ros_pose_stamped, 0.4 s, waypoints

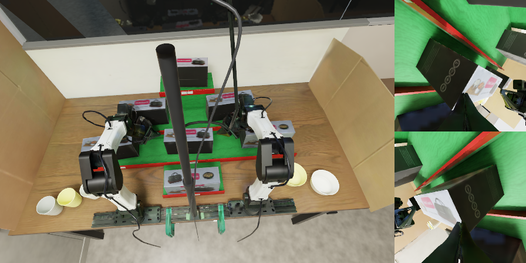R 322 -138 166, 17 68 -72, -42 -61 -67, 0. L 335 150 164, 24 -66 -71, 48 -56 68, 0. Camera -188 -26 972, 54 -1 -84, -6 -100 -3
right_pose: {position: {x: 0.3221, y: -0.1378, z: 0.1664}, orientation: {x: -0.897, y: 0.232, z: 0.005, w: 0.376}}
right_gripper: {position: 0.0000}
left_pose: {position: {x: 0.3346, y: 0.1499, z: 0.1643}, orientation: {x: 0.884, y: 0.276, z: 0.017, w: 0.377}}
left_gripper: {position: 0.0000}

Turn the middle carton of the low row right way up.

right_pose: {position: {x: 0.3189, y: -0.1330, z: 0.1023}, orientation: {x: -0.896, y: 0.235, z: 0.009, w: 0.376}}
left_pose: {position: {x: 0.3336, y: 0.1451, z: 0.1059}, orientation: {x: 0.886, y: 0.277, z: 0.019, w: 0.371}}
